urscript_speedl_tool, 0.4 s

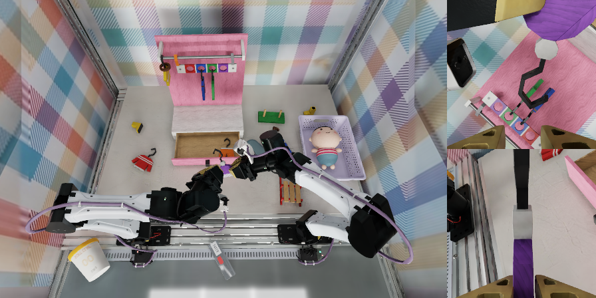R 27 760 350, -87 48 3, 25 40 88, 9. L -35 685 321, 34 30 89, -74 67 6, 21. Camera 954, 0 87 50, 100 1 0

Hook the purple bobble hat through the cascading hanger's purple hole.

speedl(in_tool([0.091, 0.094, 0.000, -0.58, 0.40, -0.03]), a=5) # right
rq_move(255) # right
speedl(in_tool([0.000, 0.002, 0.000, 0.00, 0.00, 0.01]), a=5) # left
rq_move(196) # left
